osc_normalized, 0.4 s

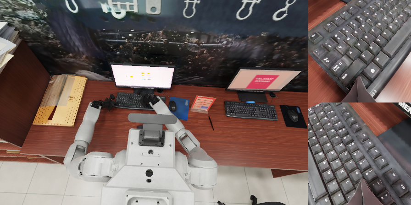R 655 123 45, 42 62 -66, 83 -56 0, 0. L 613 328 30, 48 -61 -63, -79 -61 0, 0. Camera -116 -2 1331, 50 0 -86, 3 -100 2

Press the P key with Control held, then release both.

[-0.002, 0.002, -0.039, 0.000, 0.000, 0.000, 1.00, 0.000, 0.000, 0.000, 0.000, 0.000, 0.000, 1.00]
